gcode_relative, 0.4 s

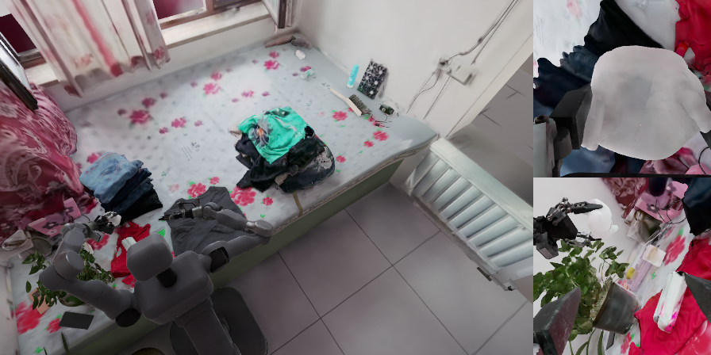R 458 -59 195, 37 93 0, 57 -22 -79, 88. L 557 160 253, 48 -45 -75, -30 72 -62, 68. Camera -528 -175 1701, 49 -31 -82, -54 -84 0

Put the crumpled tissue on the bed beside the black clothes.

T2 G91 G1 X-27.3 Y-68.8 Z-26.6 A-13.5 B12.3 C16.2 S64.9
